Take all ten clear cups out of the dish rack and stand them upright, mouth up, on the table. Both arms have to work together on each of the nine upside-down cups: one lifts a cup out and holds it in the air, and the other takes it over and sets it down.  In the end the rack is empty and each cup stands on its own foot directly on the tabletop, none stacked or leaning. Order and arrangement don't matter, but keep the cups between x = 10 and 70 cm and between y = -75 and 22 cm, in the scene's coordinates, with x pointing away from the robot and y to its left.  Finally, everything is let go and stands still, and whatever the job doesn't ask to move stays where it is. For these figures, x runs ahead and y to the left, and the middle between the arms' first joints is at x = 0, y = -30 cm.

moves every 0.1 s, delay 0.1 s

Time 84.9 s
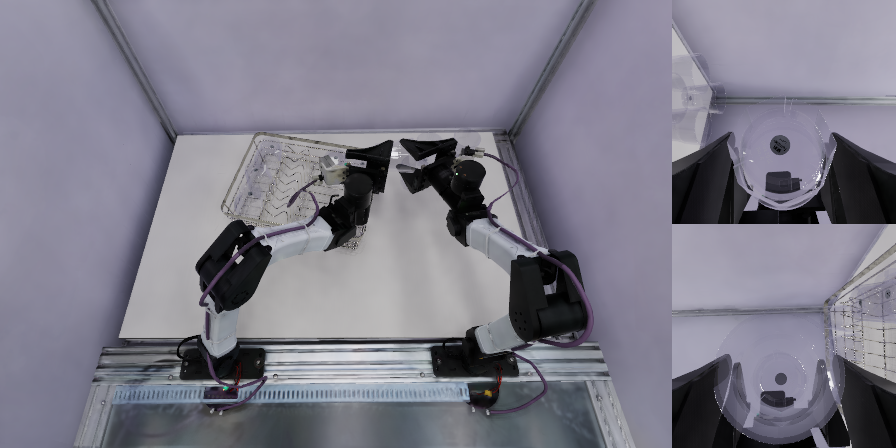C560 R540671401455504589501600496082 L529672402520501598502400501074

R501494502504501499490 L501498499500501499514
R504494510504501499490 L499498490500501499513
R506494516 L496500482
R524499519502500494490 L483507481500503507500
R542506518501499488490 L469515483500505514500
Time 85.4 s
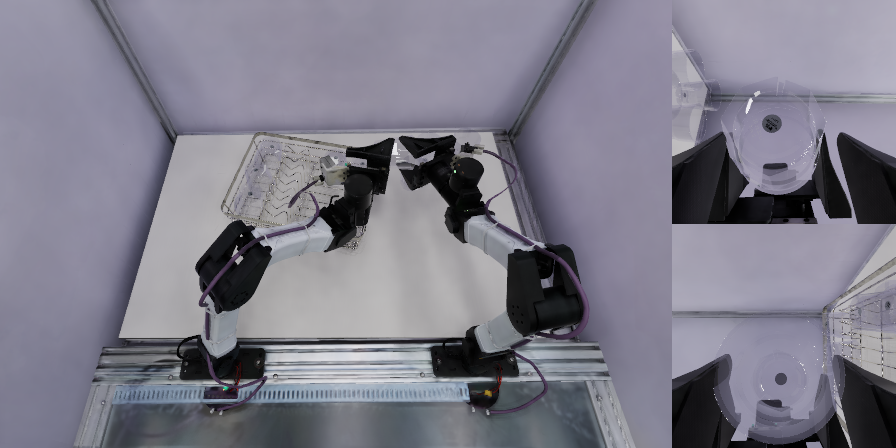C560 R540671405457503590504600499082 L529672400522500598500400500087

R561514509500500474490 L462520503501510528500
R566521500498499462490 L462523523502514540500
R560527491495496453490 L466528535502518549500
R555528485493495448490 L472536534501522556500
R554525481494494446490 L481536528500526558500
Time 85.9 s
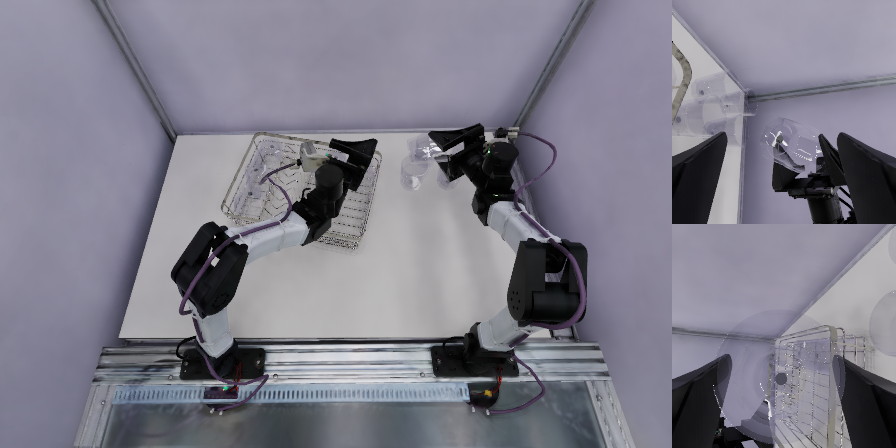C560 R564676412467516593539592498082 L516674406531505595529405496087

R555524479494495445490 L484540525499527560500
R557527479494496445490 L483553526497527562500
R559530481494498444490 L479566526495526564500
R561537483495499444490 L475572525493525565500
R562541486496499445490 L471571523493525564500
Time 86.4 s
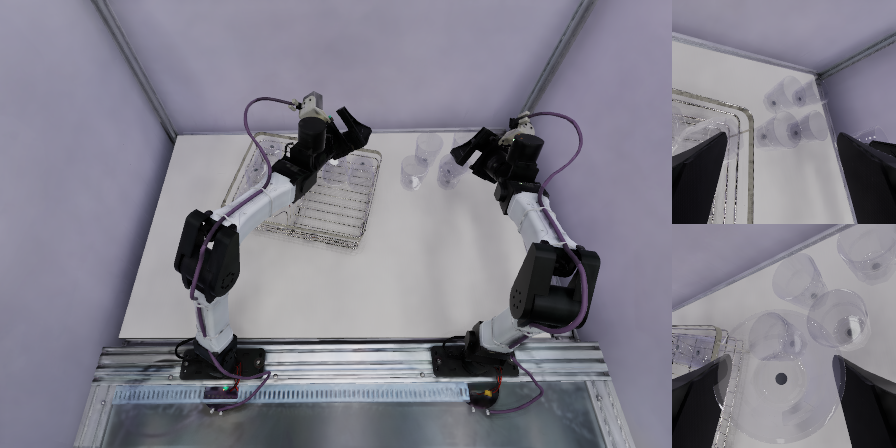C560 R584686410483537591587549496082 L510674420546522586575439476087

R553555490497499455490 L468573524494524561500
R543573493496500466490 L463576525494523559500
R525575496496500479490 L466579517493517546500
R512563499497500489490 L470579509491512535500
R504536500501500495490 L477568497491508522500
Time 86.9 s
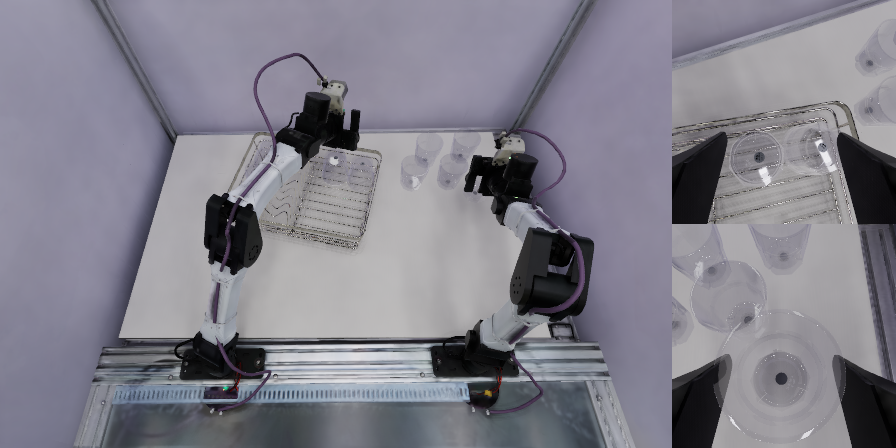C560 R600709409502546589600504496082 L503689434543548577589490457087

R501515502504500498490 L484551496493505514500
R500505500504500499490 L488537496495503509500
R499505496 L489531497496501506500
R498508493 L490527497496501505500
R496511491498499502490 L490525498496500505500
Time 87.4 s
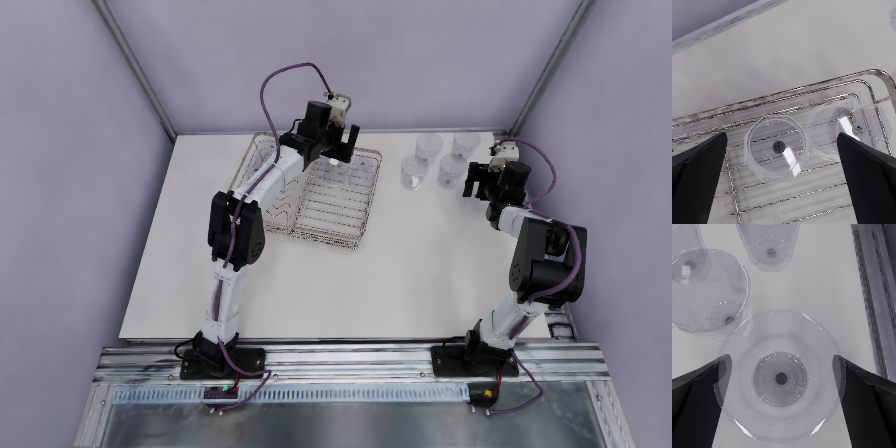C560 R602713411505542591600498496082 L500698433541555573588499452087

R496512490497499503490 L490521498496500504500
R496513490497499503490 L491520498496500504500
R496511491497499503490 L491520498496500504500
R497506494498499503490 L493517498497500503500
R497501498 L496512498497500502500
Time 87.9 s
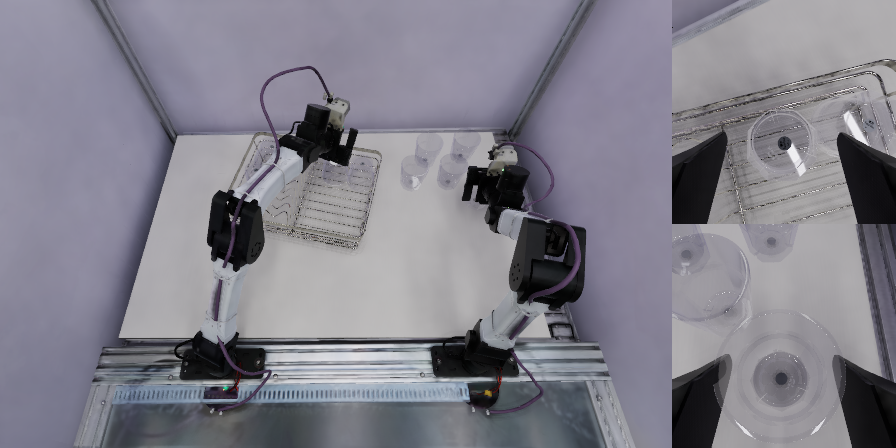C560 R601716409505543590600498496082 L499701433539557572588500452087

R497499499 L499509499
R497499499 L501504500
R498499499
L501497499
L501495499
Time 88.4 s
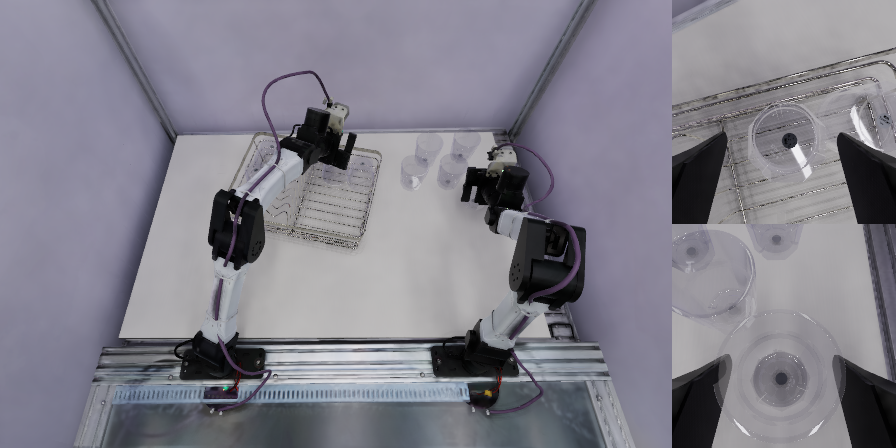C560 R600716409503544590600500497082 L498705433538560571588501452087

L501494500
L501494500
L501494500
L501493501
R501498500 L501494501
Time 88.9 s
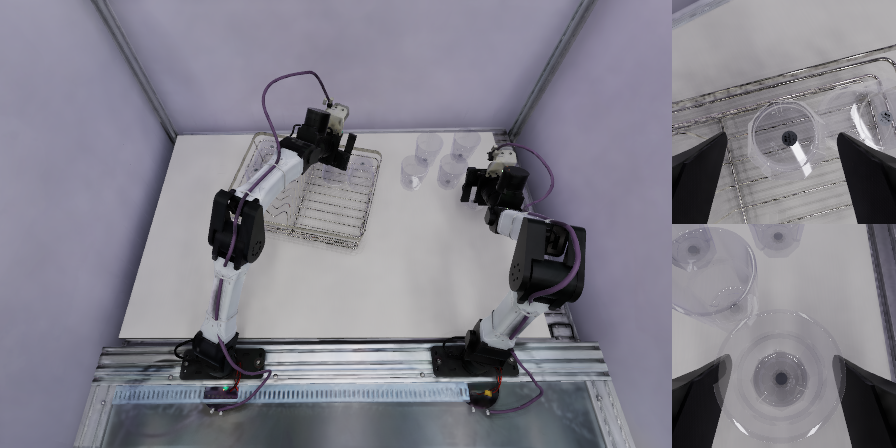C560 R600716409502544590600501497082 L498706433538560570588500452087

R501497501 L501494501
R501497501 L501496500
R501497501 L501497500
R500497501 L501496500
R501501501 L502500500500506500490
R501504501 L504504499499512500490
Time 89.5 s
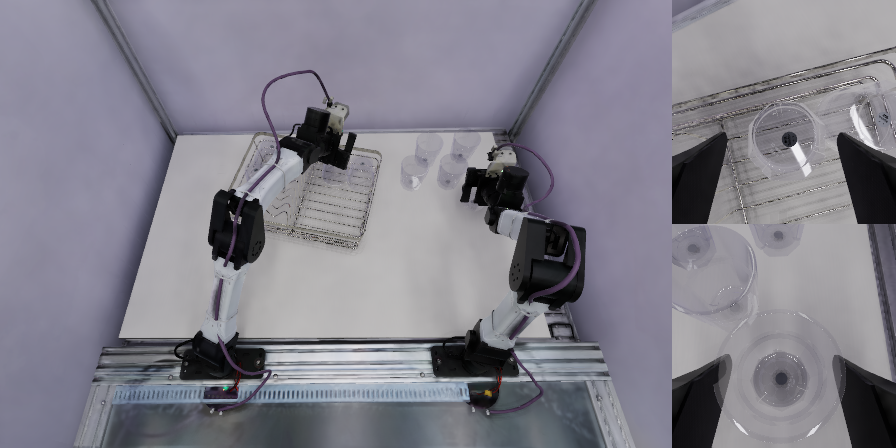C560 R600716409502545589600501497082 L498705433539560570588500452086

R501507501 L505511499498515501493
R501510501 L503521499497516502500
R501511501 L501533499497512503500
R501511502 L500541497496508503500
R501511502501501499514 L500539496496505502500
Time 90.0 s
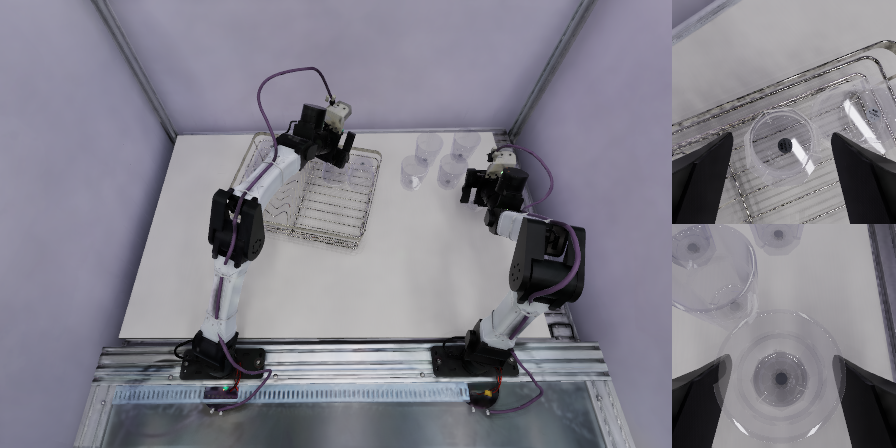C560 R600717408502544590600501497082 L500705433548559565580500440078

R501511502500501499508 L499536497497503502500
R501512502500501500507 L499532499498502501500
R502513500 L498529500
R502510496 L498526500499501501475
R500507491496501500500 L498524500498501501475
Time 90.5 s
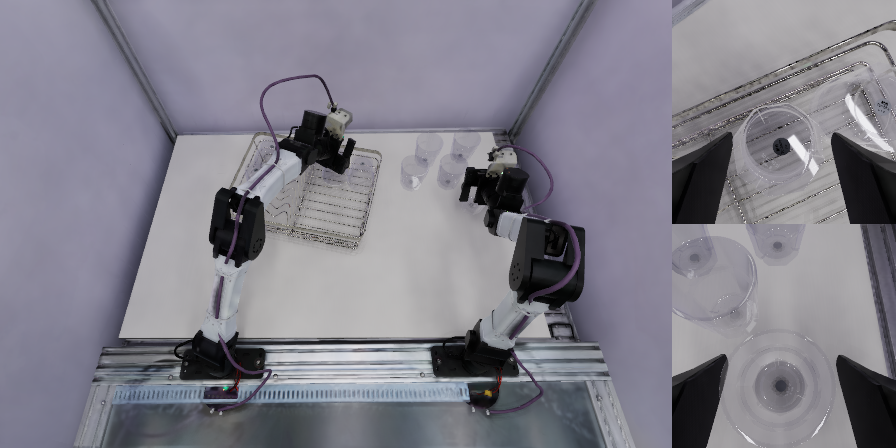C560 R600716409503541591600500497089 L500710433549560563579500438075

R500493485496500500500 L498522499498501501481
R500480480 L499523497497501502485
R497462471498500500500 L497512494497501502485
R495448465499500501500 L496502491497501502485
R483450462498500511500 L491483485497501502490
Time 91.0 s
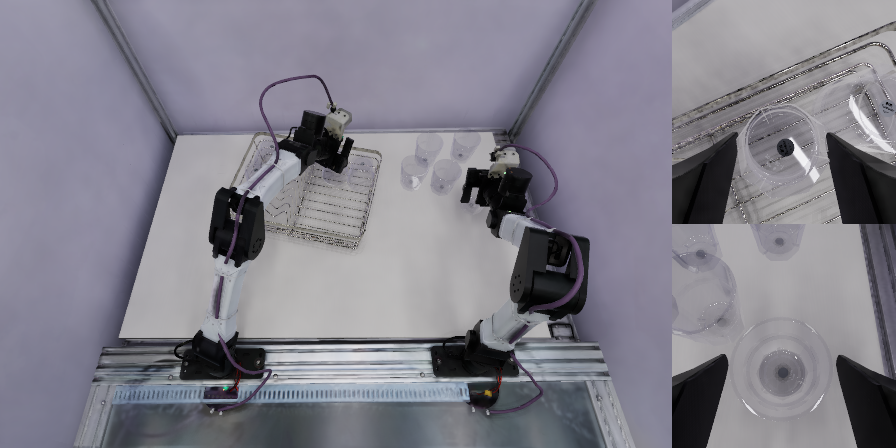C560 R599709405503541591600500497089 L500710433550559563579500438068

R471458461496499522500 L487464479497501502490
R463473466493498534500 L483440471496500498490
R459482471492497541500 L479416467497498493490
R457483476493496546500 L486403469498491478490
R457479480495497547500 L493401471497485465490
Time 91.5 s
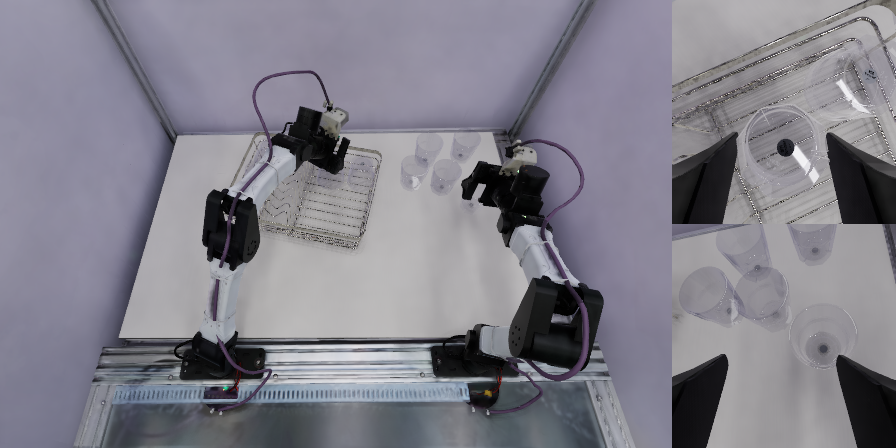C560 R590693394491539591596526498089 L496703426549564559579496439068

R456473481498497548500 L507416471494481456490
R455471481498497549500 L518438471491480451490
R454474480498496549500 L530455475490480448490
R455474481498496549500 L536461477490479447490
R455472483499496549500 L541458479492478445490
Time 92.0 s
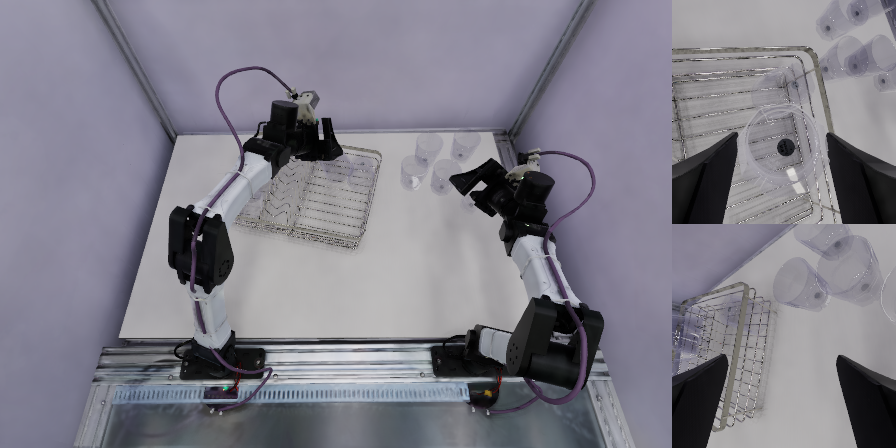C560 R577685387471531591568573498089 L495684416558547566580454462068

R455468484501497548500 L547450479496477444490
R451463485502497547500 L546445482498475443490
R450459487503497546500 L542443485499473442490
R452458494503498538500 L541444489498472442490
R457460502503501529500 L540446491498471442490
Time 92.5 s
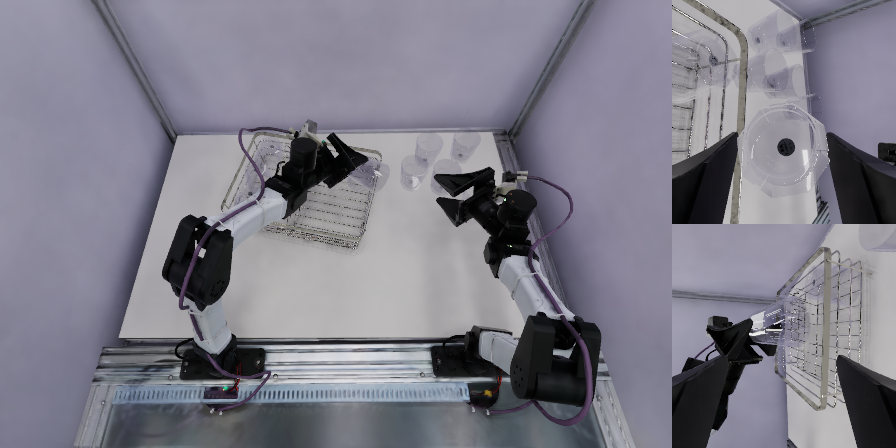C560 R559678381454512588521598498089 L513685404560527575550414491068

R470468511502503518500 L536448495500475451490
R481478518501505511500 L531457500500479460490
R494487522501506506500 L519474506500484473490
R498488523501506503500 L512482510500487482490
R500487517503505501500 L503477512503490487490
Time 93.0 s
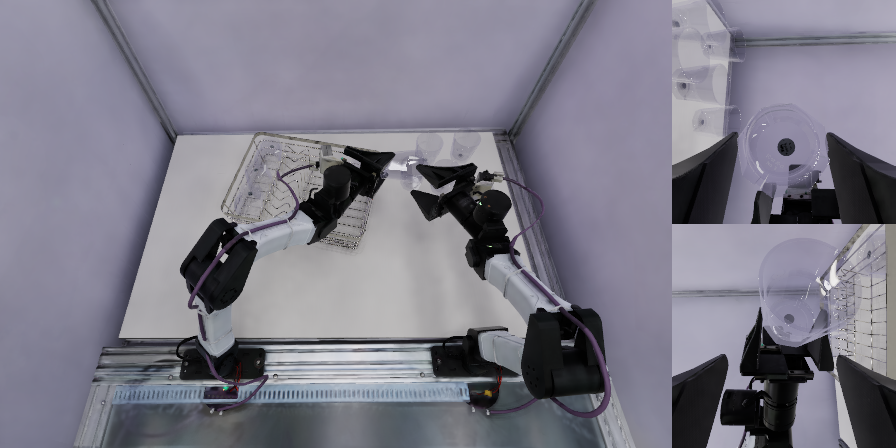C560 R547672383452503588501600497089 L530678399551509586512401504068

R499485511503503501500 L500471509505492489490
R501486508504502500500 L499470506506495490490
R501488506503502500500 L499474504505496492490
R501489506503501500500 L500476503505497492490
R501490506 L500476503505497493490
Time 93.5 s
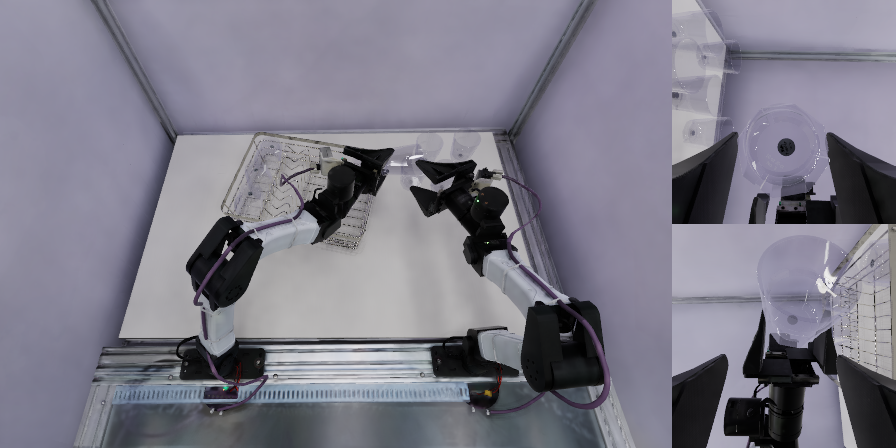C560 R547671385454502589500600497089 L530678401546508588508400505068

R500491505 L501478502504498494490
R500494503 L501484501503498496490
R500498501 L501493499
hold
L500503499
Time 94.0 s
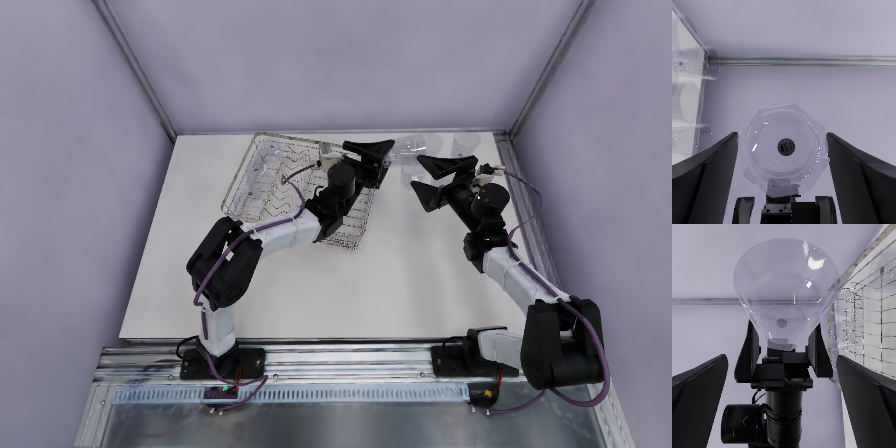C560 R547668387455500589500600500089 L530671402544501590501400500068

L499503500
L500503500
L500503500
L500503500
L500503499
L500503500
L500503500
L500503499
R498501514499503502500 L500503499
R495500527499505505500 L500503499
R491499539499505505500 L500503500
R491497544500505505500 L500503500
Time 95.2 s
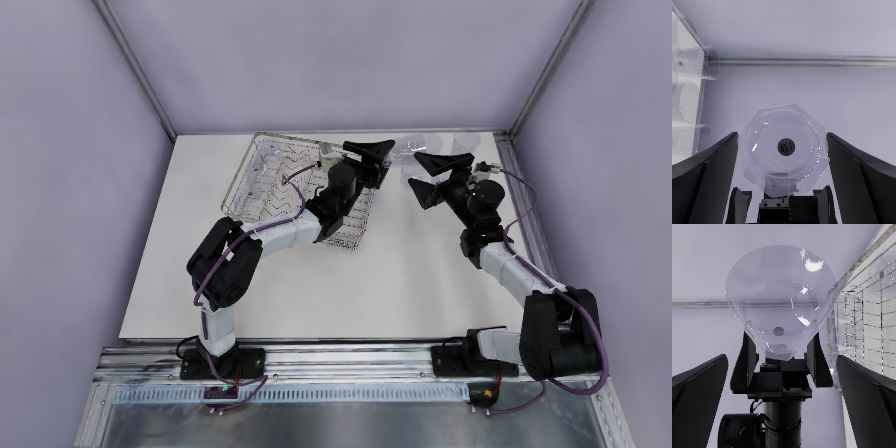C560 R545670391456502590499600498089 L530671402544501590501400500068

R493492537501504504500 L500502500
R494490530502503503500
R496491519502502502500
R497492513
R499495507501501502472
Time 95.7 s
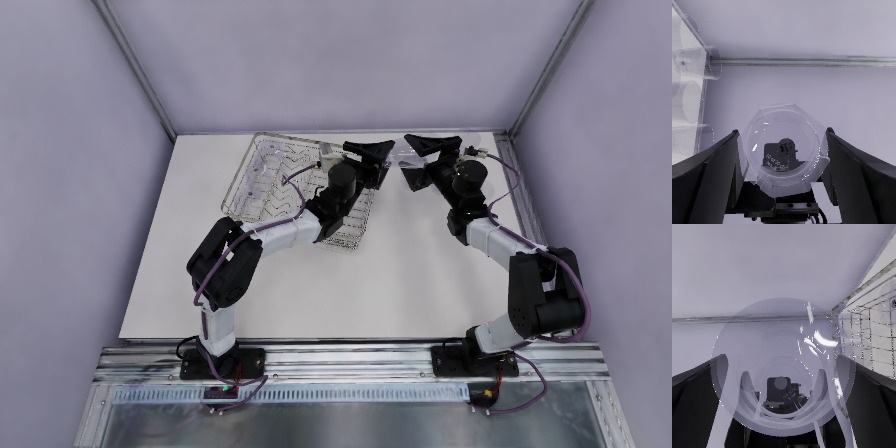C560 R542669404458501591497600497089 L530672402544502590502400501068

R500497504501501502472
R501496502501501502478
R501494502501501502481
R501494502501501502481
R501494502501501502481
R501494502 L500501499500501500518
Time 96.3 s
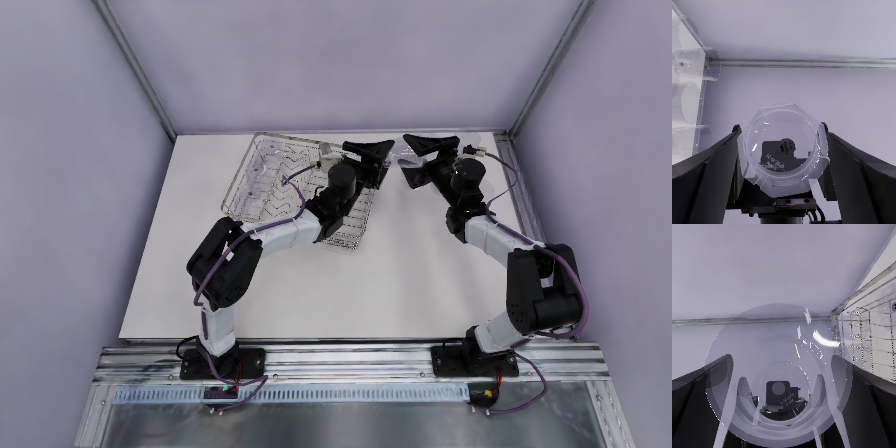C560 R541670405459501591497600497081 L530672402543501590501400501068

R501494501 L500501499500501500518
R505495508 L496501491500501500516
R509496514 L492501484
R522507516503500489490 L483509484504504507500
R534517514503500479490 L476512486509508514500
